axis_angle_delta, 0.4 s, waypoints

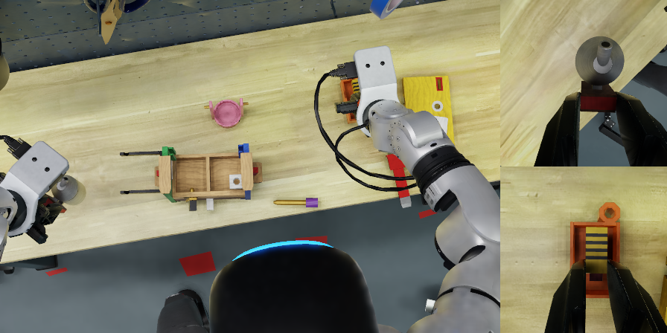R 353 -163 39, 49 4 -87, 7 -100 0, 15. L 233 290 120, 17 -19 -97, -69 -72 2, 26. Camera 103 32 1029, 17 -2 -99, -11 -99 0

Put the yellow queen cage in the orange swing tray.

right gripper: 0.0
left position: -0.4 2.0 -3.0; rotation: 0.44 -0.69 -0.58 1.9; gripper: 0.0
